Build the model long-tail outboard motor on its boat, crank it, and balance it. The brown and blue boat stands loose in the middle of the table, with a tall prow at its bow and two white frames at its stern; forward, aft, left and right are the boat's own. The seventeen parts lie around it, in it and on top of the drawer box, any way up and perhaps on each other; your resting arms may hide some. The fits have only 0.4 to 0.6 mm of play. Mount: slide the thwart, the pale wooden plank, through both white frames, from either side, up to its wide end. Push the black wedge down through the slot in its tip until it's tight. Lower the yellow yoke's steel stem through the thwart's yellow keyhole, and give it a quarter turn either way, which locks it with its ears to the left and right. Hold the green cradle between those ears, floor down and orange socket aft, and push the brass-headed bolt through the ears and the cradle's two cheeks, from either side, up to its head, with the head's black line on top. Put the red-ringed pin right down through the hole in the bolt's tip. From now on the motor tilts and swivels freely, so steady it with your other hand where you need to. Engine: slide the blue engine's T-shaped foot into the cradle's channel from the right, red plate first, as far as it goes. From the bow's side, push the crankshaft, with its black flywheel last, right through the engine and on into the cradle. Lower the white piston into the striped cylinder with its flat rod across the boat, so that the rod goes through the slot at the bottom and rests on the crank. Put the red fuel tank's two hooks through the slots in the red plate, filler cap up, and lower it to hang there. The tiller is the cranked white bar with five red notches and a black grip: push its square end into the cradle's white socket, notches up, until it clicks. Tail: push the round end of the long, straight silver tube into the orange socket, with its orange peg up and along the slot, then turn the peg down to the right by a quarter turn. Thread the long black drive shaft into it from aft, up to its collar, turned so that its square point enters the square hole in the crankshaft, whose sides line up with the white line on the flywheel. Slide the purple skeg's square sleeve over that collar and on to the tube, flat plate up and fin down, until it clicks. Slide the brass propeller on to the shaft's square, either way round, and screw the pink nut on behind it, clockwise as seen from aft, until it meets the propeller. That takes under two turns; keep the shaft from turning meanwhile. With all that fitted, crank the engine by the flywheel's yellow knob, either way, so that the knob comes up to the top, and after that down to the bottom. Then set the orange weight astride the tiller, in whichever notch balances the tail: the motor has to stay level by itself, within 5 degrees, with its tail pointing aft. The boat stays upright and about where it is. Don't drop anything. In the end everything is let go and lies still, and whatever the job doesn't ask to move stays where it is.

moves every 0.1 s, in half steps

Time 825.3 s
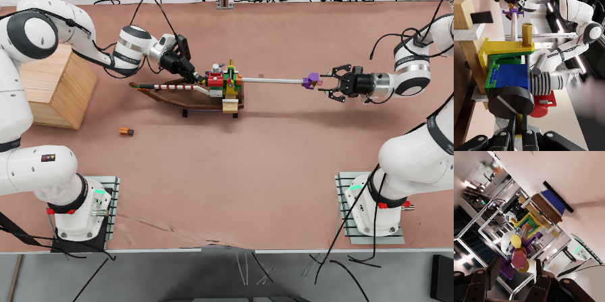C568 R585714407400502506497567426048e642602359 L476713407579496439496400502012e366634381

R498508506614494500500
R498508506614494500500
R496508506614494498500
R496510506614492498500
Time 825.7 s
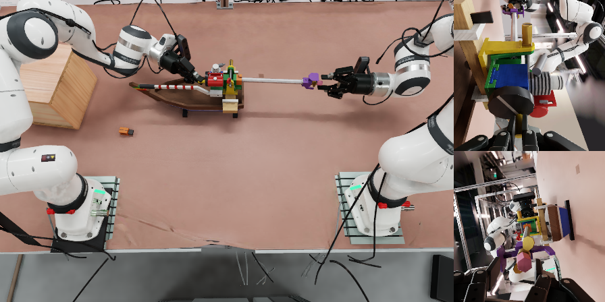C568 R585713407400501507500599484048e643602359 L475713407579496439496400502012e366634381

R496510504616492498500e521516517
R498510504616492498500e521516515
R500510504616494498500
R500510502614494496500
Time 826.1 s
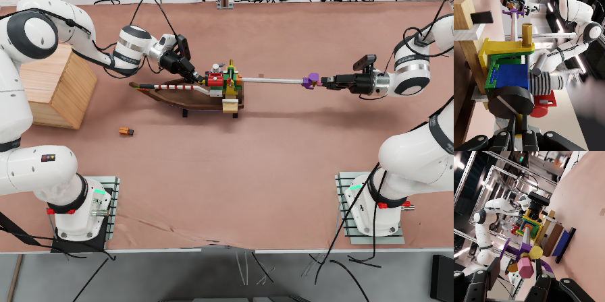C568 R584713407400501507503593536048e644602359 L475713407579496439496400502012e366634381

R500512502614494496500
R496510500614492496500
R496510498580492497500
R496510498546492500500
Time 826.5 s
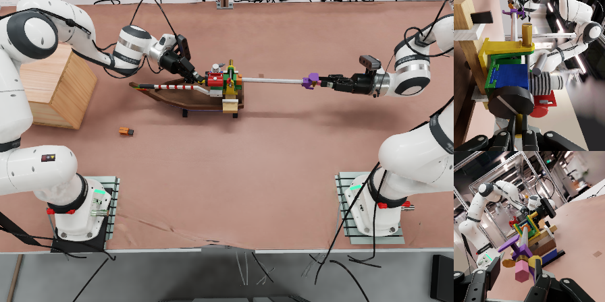C568 R585713408400501507506558581048e645602358 L475713407579496439496400502012e366634381

R496508498520492501500
R498508498510492500500
R498508500506492502500
R498508500506492502500
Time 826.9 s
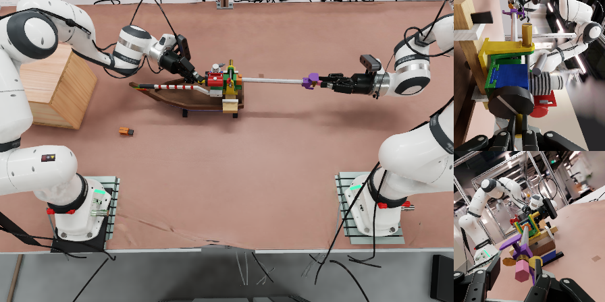C568 R584713407400501506506553584048e645602358 L475713407579496439496400502012e366634381

R498508502504494502500
R498508502
R498508500
R498504500
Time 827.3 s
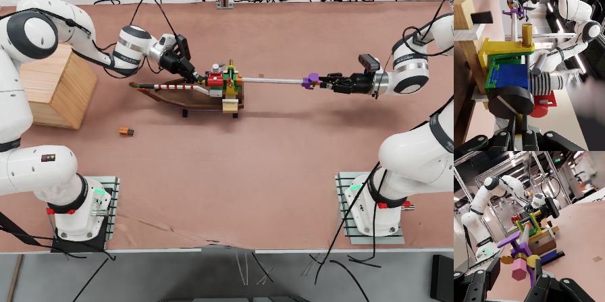C568 R584715408400500504503552585048e646603360 L475713407579496439496400502012e366634381

hold
R500496500
R500494498
R500492498
R500492498
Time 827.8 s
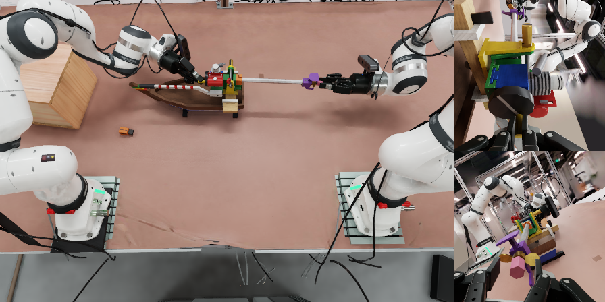C568 R584715408400500503503552585048e646604361 L475713407579496439496400502012e366634381

R500494498
R502494498
R502496498
R502496498
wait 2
R500498498498500504500
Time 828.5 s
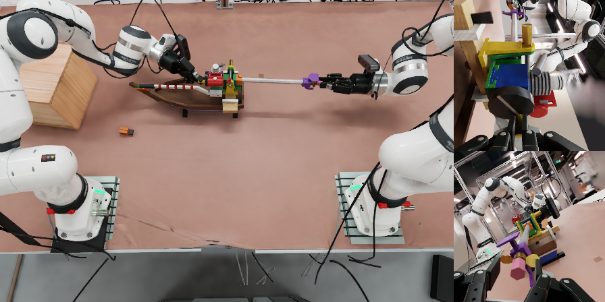C568 R584715408400499503503552585048e646604361 L475713407579496439496400502012e366634381

R500498498498500510500
R502500500495500516495
R502506500493502520495
R502514502493502524491
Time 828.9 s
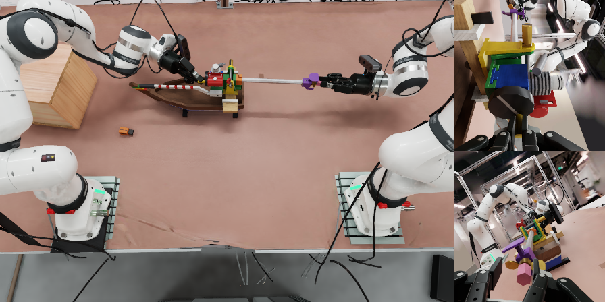C568 R584712407400493504499553585042e647606362 L475713407579496439496400502012e366634381

R502520506493500526495
R502522508493500524492
R500524510495500520500
R498522510498500514500
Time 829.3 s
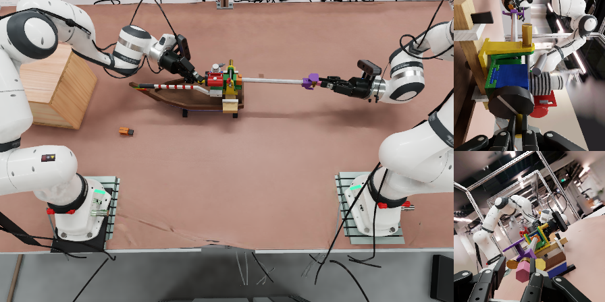C568 R585713407402483505494556583034e650611367 L475713407579496439496400502012e366634381

R496516508500498508500
R496512506
R496510506
R498510506
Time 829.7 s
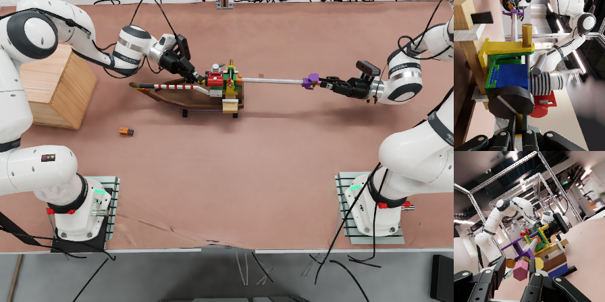C568 R585714407402481504493556583034e651613369 L475713407579496439496400502012e366634381

R498510504
R498510502
R500508500
R500504500
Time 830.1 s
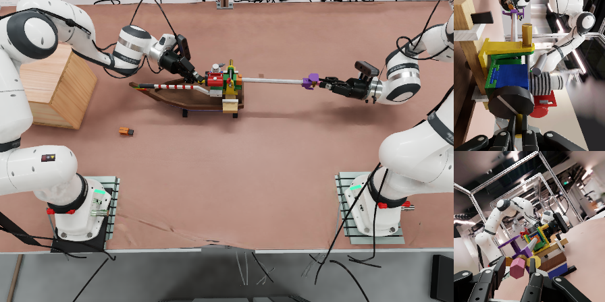C568 R584715408402480504492556583034e652615370 L475713407579496439496400502012e366634381

hold
hold
hold
hold
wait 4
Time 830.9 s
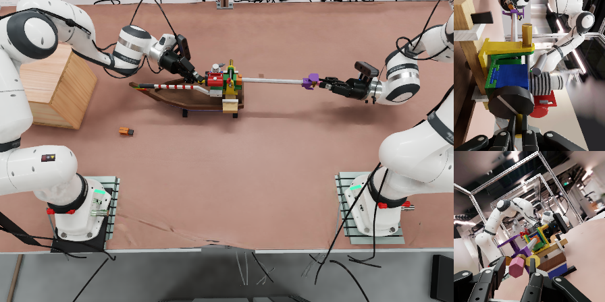C568 R584715408402480504492556583034e652615370 L475713407579496439496400502012e366634381

R500498498500500498466
R500498498500500498466
R500498498500500498467
R500498498500500498482
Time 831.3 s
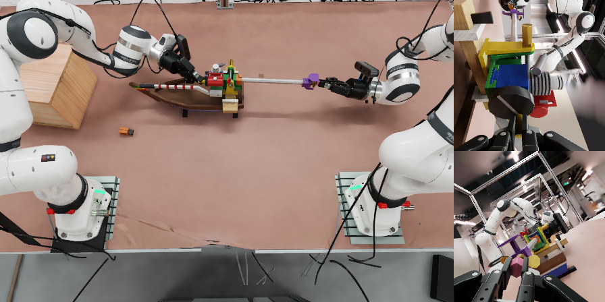C568 R584715408402480504492556583018e652615370 L475713407579496439496400502012e366634381

R500498498500500498482
R500498498500502500482
hold
hold
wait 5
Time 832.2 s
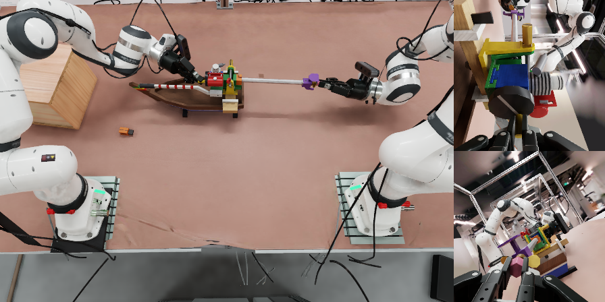C568 R584715407402480504492555583018e652615370 L475713407579496439496400502012e366634381

hold
R500500504
R500500504
R500500504
R500500504
R500500504
R500500504
R500500504
R500500504
R500502504
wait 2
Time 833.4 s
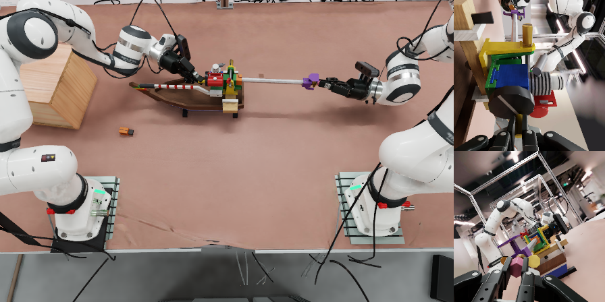C568 R584715407402480504492555583018e652615370 L475713407579496439496400502012e366634381

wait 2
R498500500500500494490
R498500500498502490490
R498498500498504488490
R498496498498504486490
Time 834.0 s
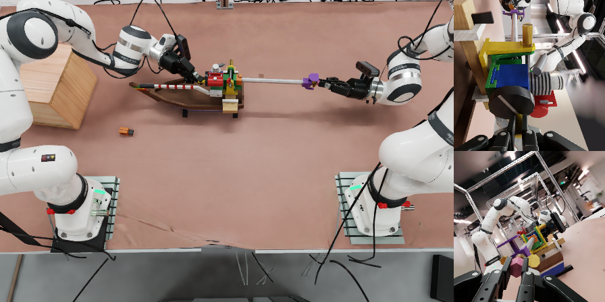C568 R585715408402482506495555583018e652614369 L475713407579496439496400502012e366634381

R496494498499504484490
R496494498499504484490
R496494498499504484490
R494494498499502484490
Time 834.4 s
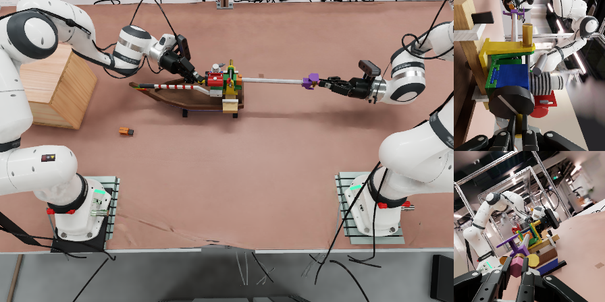C568 R585715408401490509502554584018e650608364 L475713407579496439496400502012e366634381

R494494498472500489490
R492494498446498494490
R492496500428496499490
R492496500420496501490
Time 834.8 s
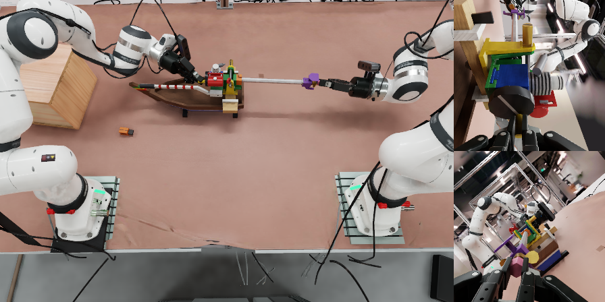C568 R585714408401495511504570571018e648605361 L475713407579496439496400502012e366634381

R492498500418496503490
R492498500416496503490
R492498500416496503490
R492498500416496501490
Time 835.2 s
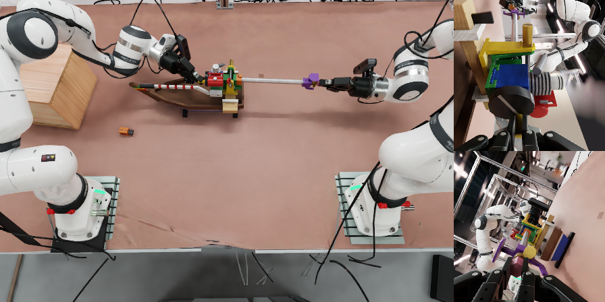C568 R585715407401497512502593536018e647604360 L475713407579496439496400502012e366634381

R492496502416496501490
R492496502416496501490
R492496500416496503490
R492496500416496503490
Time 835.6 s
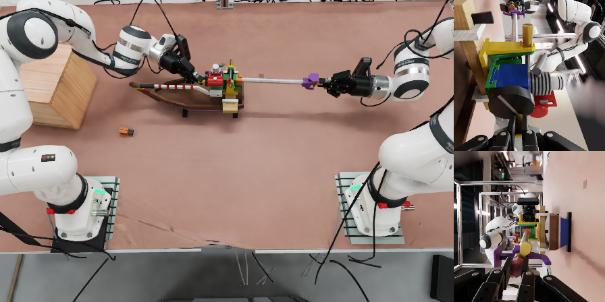C568 R585715408401500511500600493018e646603359 L475713407579496439496400502012e366634381

R492498500416496503490
R494498500416496503490
R494498498416496503490
R494496498416494501490
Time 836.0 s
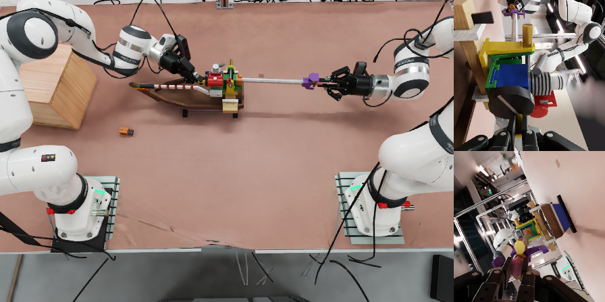C568 R584715408401502510497585447018e645602358 L475713407579496439496400502012e366634381

R494496498442494500490
R494496498466494499490
R494496496484494499490
R494498496492494498490
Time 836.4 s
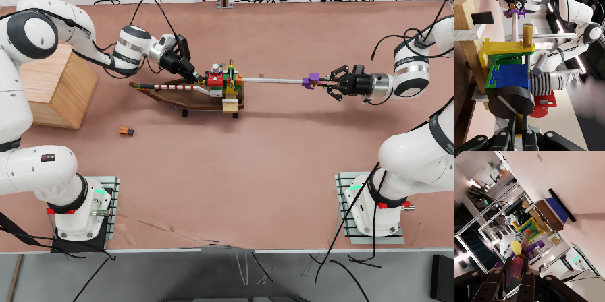C568 R584715408401503510496574433018e644602358 L475713407579496439496400502012e366634381

R494498496494494498490
R496498496496494498490
R496498496498494498490
R496498496
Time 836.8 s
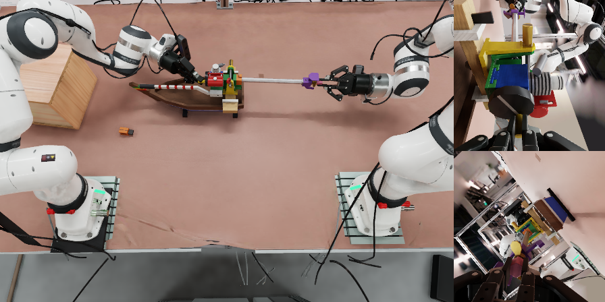C568 R584714408401504509497572431018e644601358 L475713407579496439496400502012e366634381

R496498496
R496500496
hold
hold
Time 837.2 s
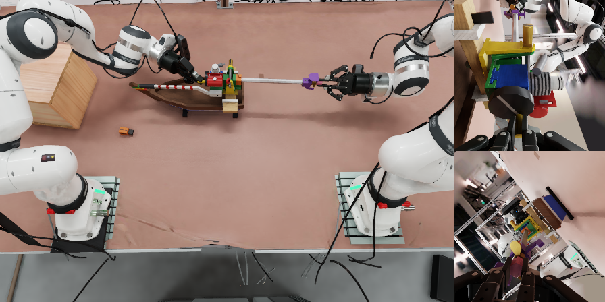C568 R584714407400505508498572431018e643601357 L475713407579496439496400502012e366634381

hold
hold
hold
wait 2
L502500500500500500528
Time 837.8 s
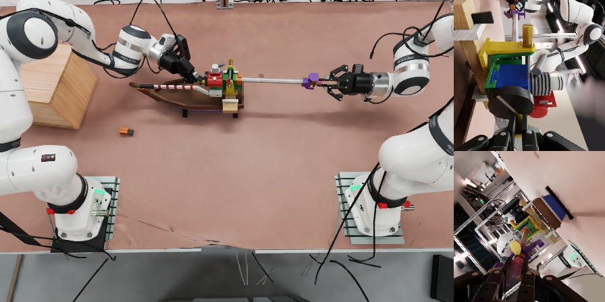C568 R584714407400505507499573431018e643601357 L475713407579496439496400502012e366634381

L502500500500500500528
L502500500500500500528
L502500500500500500517
L502500500500500500505
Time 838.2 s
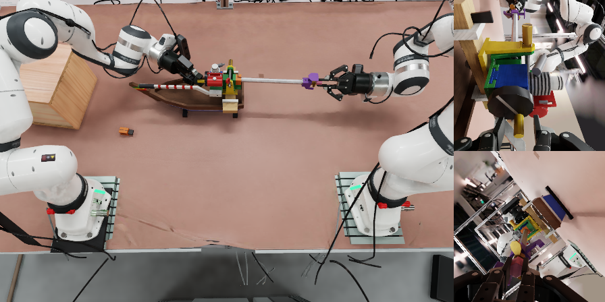C568 R584714407400505507499573431018e643601357 L475713407579496439496400502040e366634381

hold
hold
hold
hold
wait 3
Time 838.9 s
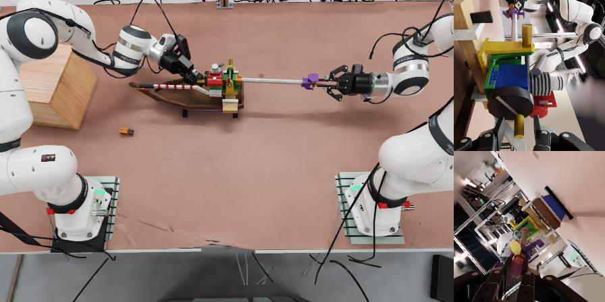C568 R583715407400505507499572431018e643601358 L475713407579496439496400502040e366634381

hold
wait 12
R502498500476500501490
R502498500452500502490
R502498500432500504490
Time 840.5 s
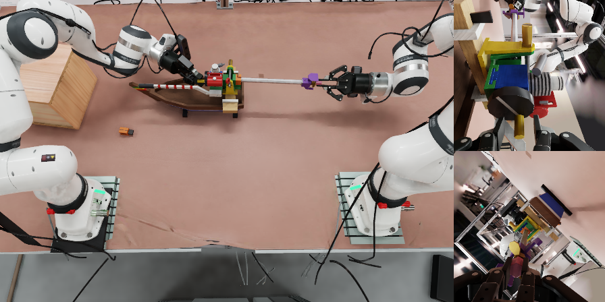C568 R583715408400505507498562422018e643601358 L475713407579496439496400502040e366635381

R502498500424498503490
R502498498422498503490
R502500496422496503490
R500500496420496503490
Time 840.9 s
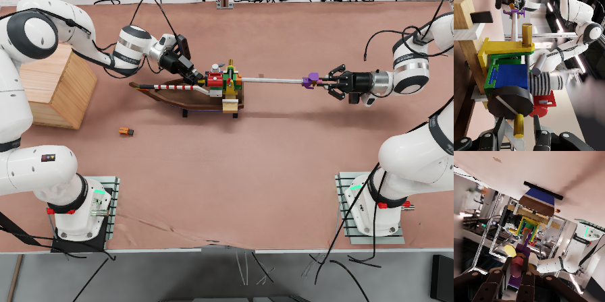C568 R584714408400505505497527404018e643601358 L475713407579496439496400502040e366635381

R500500496420496503490
R500502496444496504490
R500502496468496503490
R500504496484496501490
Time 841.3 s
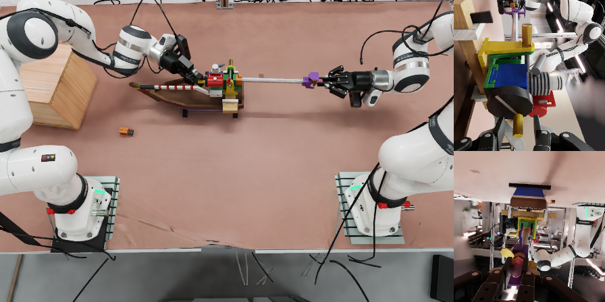C568 R584714408400505503497500400018e643602358 L475713407579496439496400502040e366635381

R500504496492496500490
R500504496494496500490
R500504496
R500502498
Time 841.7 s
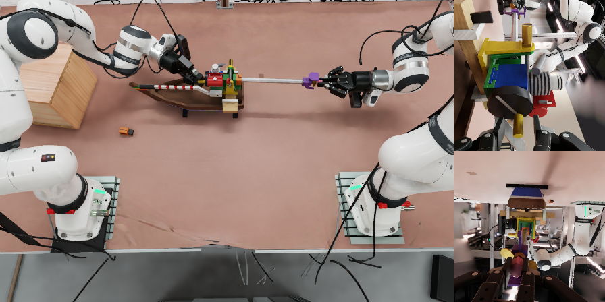C568 R584714407400505502498498400018e643602359 L475713407579496439496400502040e366635381

hold
hold
hold
hold
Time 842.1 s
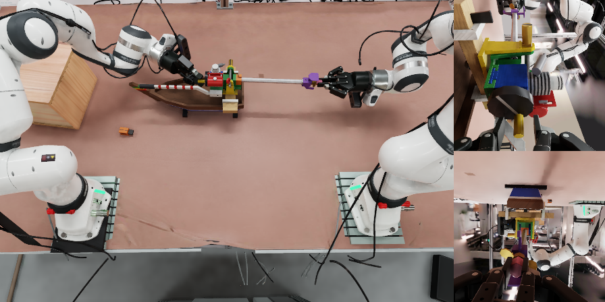C568 R584714407400505501499497400018e643602359 L475713407579496439496400502040e366635381

hold
hold
R502500498476500501490
R500500498452500502490
R500500500434500504490
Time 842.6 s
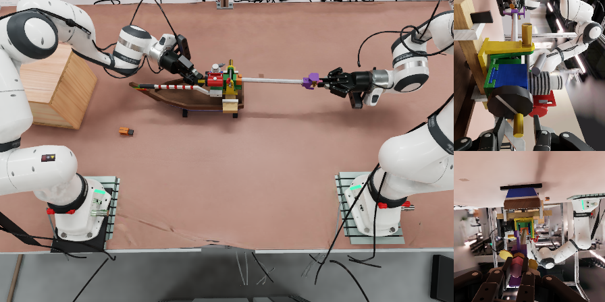C568 R584714407400504501499487401018e643602359 L475713407579496439496400502040e366635381

R500500500428500503490
R500502500424500503490
R500502500424500503490
R500502500424498503490
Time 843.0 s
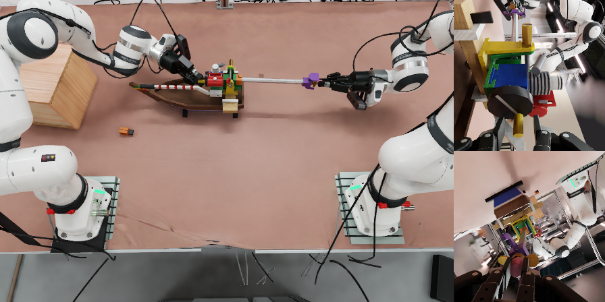C568 R584714407400502499500445416018e643603360 L475713407579496439496400502040e366635381

R502502500422498503490
R502502500446498502490
R502504502470500501490
R502504502488500500490
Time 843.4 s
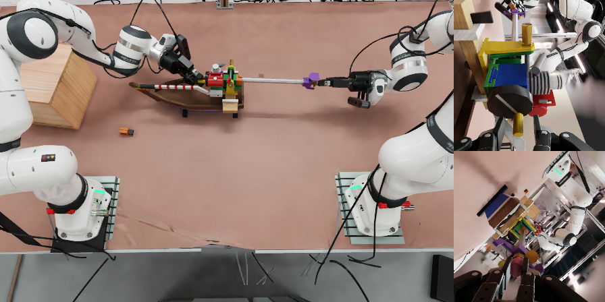C568 R583714407400501497501425434018e643604362 L475713407579496439496400502040e366635381

hold
hold
hold
hold
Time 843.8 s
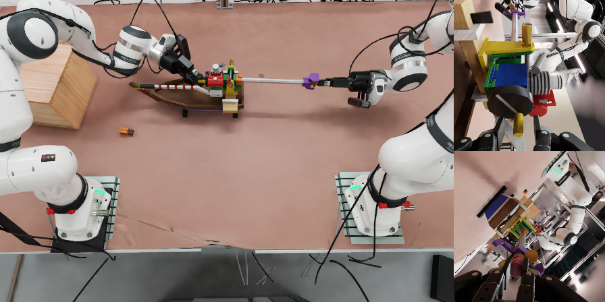C568 R583714407400501497501424436018e643604362 L475713407579496439496400502040e366635381

R502500500476500501490
R502500500452500502490
R502500500436500502490
R502502500428500503490
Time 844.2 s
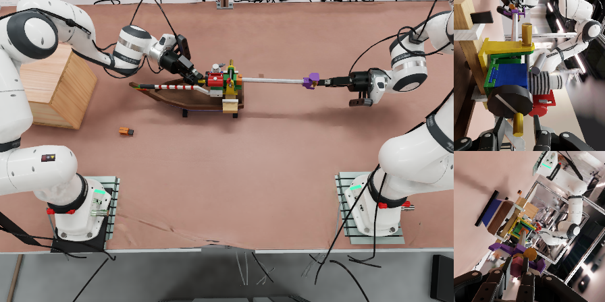C568 R584714407400499497502410456018e643605362 L475713407579496439496400502040e366635381

R502502500424500503490
R502502500424500503490
R502502502424500503490
R502502502422500503490
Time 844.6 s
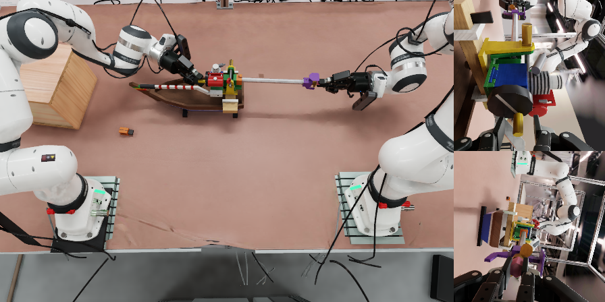C568 R584714407400497497503400495018e643606364 L475713407579496439496400502040e366635381

R502502502446500502490
R502502504470502501490
R502502504488502502490
hold
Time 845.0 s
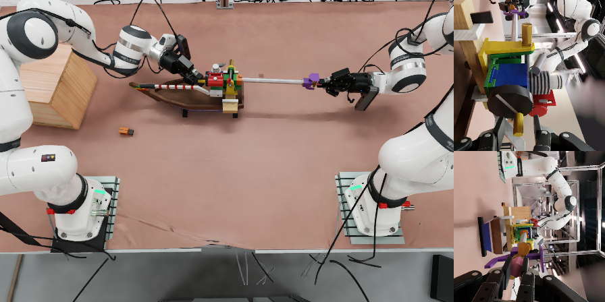C568 R584714407400496497504401513018e643606364 L475713407579496439496400502040e366635381

R502500504
R502500504
R502500504
R502500504
R502500504
R500498504
R500498504
R500498504
R500498504
R500498504478502501490
R500498504454502500490
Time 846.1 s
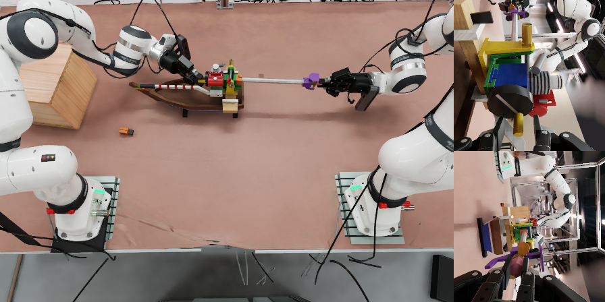C568 R584714407400495497504402519018e643607365 L475713407579496439496400502040e366635381

R500498502434500502490
R500500500426500501490
R500500500424500503490
R498502500422500503490
